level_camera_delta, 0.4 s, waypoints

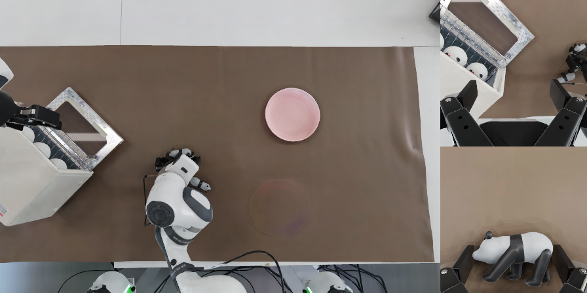R -146 877 65, -2 88 48, 100 1 2, 88. L -421 554 107, 2 100 -9, 100 -2 0, 88. Camera 879, 0 99 11, 100 0 0

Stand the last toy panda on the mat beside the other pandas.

R499495501501499501500 L500500500500500500501
